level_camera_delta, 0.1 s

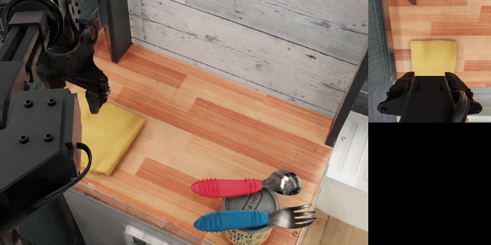R -133 513 369, 0 100 1, 90 0 -44, 49. Camera 609, 0 84 54, 100 0 0

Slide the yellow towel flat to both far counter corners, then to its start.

done
